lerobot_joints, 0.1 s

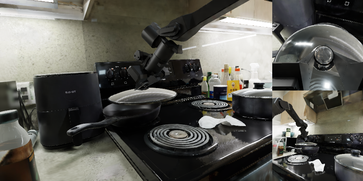R joints 12 117 100 -28 1 0, 549 117 157, 69 14 -71, 20 -98 1, 35. Camera 81 463 219, 82 -56 -13, -57 -82 -7
{"j1.pos": 12.2, "j2.pos": 117.0, "j3.pos": 99.7, "j4.pos": -27.7, "j5.pos": 0.6, "j6.pos": 0.2, "grip.pos": 41}

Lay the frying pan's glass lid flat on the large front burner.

{"j1.pos": 13.2, "j2.pos": 107.4, "j3.pos": 85.9, "j4.pos": -23.5, "j5.pos": 0.7, "j6.pos": 0.4, "grip.pos": 0}
